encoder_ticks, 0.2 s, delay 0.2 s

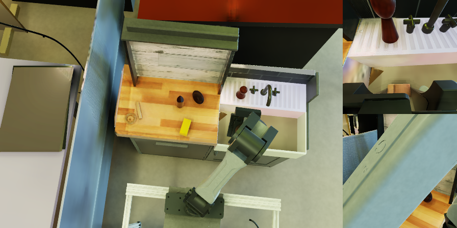R joints -34 133 39 44 -21 -24, 324 -168 22, 69 -4 -72, -4 -100 1, 54. Camera -35 76 1418, 27 3 -96, 10 -100 0
1659,3561,2487,2550,1811,1771,54

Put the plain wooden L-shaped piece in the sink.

1659,3580,2487,2570,1790,1761,13
